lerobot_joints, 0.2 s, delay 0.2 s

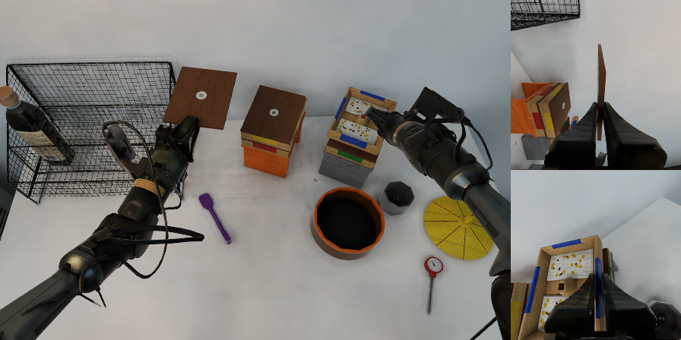R joints 5 96 -69 -30 23 64, 471 -294 187, 71 -11 -69, -46 -82 -33, 8. L joints -24 86 -43 0 -39 -93, 417 110 284, 91 -41 -1, 1 0 100, 6. Camera 25 15 792, 50 -3 -87, -5 -100 0
{"right_j1.pos": 5.0, "right_j2.pos": 95.8, "right_j3.pos": -68.7, "right_j4.pos": -29.6, "right_j5.pos": 23.5, "right_j6.pos": 64.4, "right_grip.pos": 8, "left_j1.pos": -23.7, "left_j2.pos": 85.6, "left_j3.pos": -43.4, "left_j4.pos": -0.4, "left_j5.pos": -39.1, "left_j6.pos": -92.8, "left_grip.pos": 6}

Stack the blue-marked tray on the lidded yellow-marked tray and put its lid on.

{"right_j1.pos": 18.9, "right_j2.pos": 101.4, "right_j3.pos": -85.2, "right_j4.pos": -30.5, "right_j5.pos": 36.5, "right_j6.pos": 68.5, "right_grip.pos": 0, "left_j1.pos": -23.7, "left_j2.pos": 85.6, "left_j3.pos": -43.4, "left_j4.pos": -0.4, "left_j5.pos": -39.1, "left_j6.pos": -92.8, "left_grip.pos": 0}
